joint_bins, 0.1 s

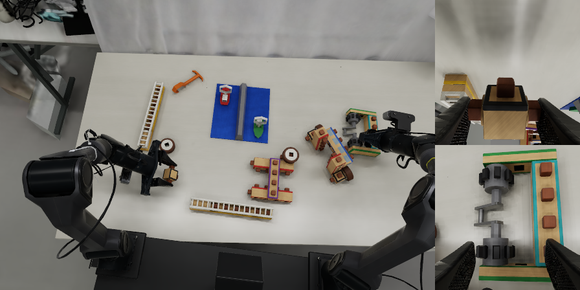R joints -28 113 -66 45 33 -62, 418 -430 82, 51 16 -84, 2 -98 -17, 61. L joints 11 101 -34 -56 54 -33, 226 194 70, 0 -68 -73, 100 -2 2, 57. Camera -38 35 950, 39 3 -92, 11 -99 2

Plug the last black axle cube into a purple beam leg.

133 126 126 129 132 135 159 118 126 122 127 126 116 42
